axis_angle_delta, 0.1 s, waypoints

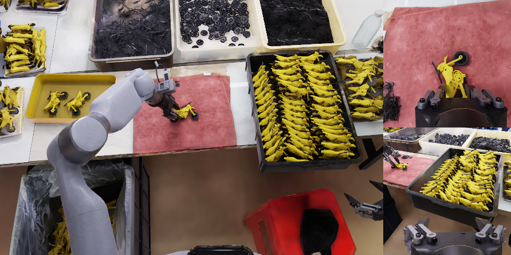R 295 -447 207, 74 31 -59, 39 -92 0, 90. L 670 86 21, 14 -39 -91, -99 -9 -11, 37. Camera 21 28 1145, 46 1 -89, -2 -100 -2

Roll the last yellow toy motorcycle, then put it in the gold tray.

left position: 0.0 0.1 0.1; rotation: 0.43 -0.06 0.90 0.3; gripper: 4.9
